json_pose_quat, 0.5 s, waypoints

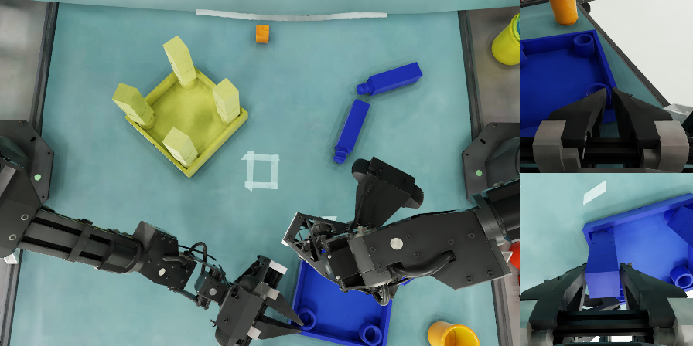R -136 -103 112, 0 0 -100, -48 -88 0, 31. L -246 -55 42, -42 -85 -33, -89 45 -1, 5. Camera -131 7 668, 21 -1 -98, 0 -100 1
{"right": {"position": [-0.136, -0.103, 0.112], "rotation": [0.000, -0.969, 0.246, -0.001], "gripper": 0.031}, "left": {"position": [-0.246, -0.055, 0.042], "rotation": [0.492, 0.426, -0.695, 0.307], "gripper": 0.005}}

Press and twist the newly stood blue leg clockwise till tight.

{"right": {"position": [-0.134, -0.108, 0.100], "rotation": [-0.010, -0.941, 0.338, -0.014], "gripper": 0.020}, "left": {"position": [-0.244, -0.050, 0.026], "rotation": [0.476, 0.433, -0.707, 0.293]}}
